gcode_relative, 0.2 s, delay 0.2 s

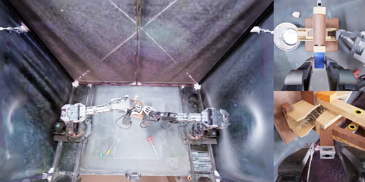R 166 -56 139, 51 56 -65, 17 68 72, 36. L 127 23 232, 21 -6 -98, -27 -96 0, 19. Camera -165 3 1142, 42 -1 -91, 1 -100 1

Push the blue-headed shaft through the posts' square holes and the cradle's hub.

T1 G91 G1 X0.0 Y0.0 Z0.0 A0.0 B0.0 C0.0 S36.6
T2 G91 G1 X2.0 Y-0.3 Z-0.1 A-0.1 B-0.2 C0.4 S30.8
